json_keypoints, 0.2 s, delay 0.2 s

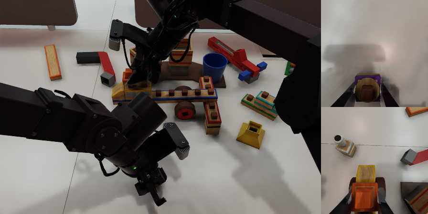R 401 95 120, -1 58 -81, 100 2 0, 31. L 206 42 14, 17 -36 -92, -90 -43 0, 31. Camera -74 40 533, 68 -2 -74, 0 -100 2
{"right": {"points": [402.9, 24.5, 217.2, 375.7, 94.0, 119.8, 426.6, 95.1, 119.7]}, "left": {"points": [185.3, 85.5, 123.6, 182.8, 31.5, 13.5, 228.5, 53.1, 13.5]}}

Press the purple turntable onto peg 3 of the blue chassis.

{"right": {"points": [402.4, 23.2, 216.0, 389.5, 93.4, 119.0, 409.5, 94.0, 118.9]}, "left": {"points": [185.5, 85.4, 123.6, 196.8, 37.9, 13.5, 214.9, 46.5, 13.5]}}
